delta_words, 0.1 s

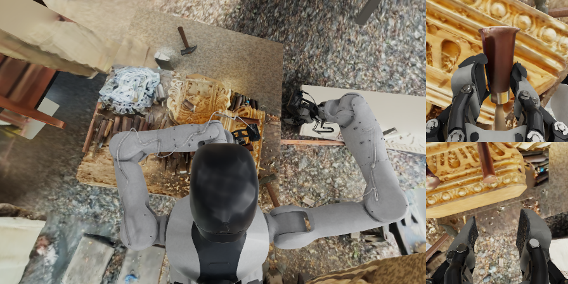R 308 899 468, -65 71 29, 40 0 91, 49. L 121 1001 355, 49 86 12, 23 0 -97, 27. Camera 1240, 0 93 36, 100 0 0

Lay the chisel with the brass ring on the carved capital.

R right 0 open 1 L right 1 down 9 near 2 tipaway 0 close 27
